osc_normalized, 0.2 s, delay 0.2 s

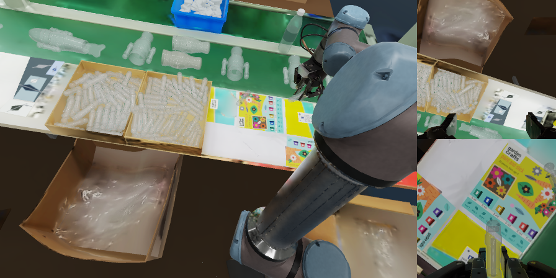R 537 -521 127, -1 0 -100, 95 32 -1, 22. L 377 370 423, 49 1 -87, -2 100 0, 88. Camera 75 2 757, 45 -19 -87, -21 -97 11

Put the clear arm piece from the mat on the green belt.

[-0.001, -0.002, -0.001, 0.000, 0.000, 0.000, 1.00, 0.000, 0.000, 0.000, 0.000, 0.000, 0.000, -1.00]
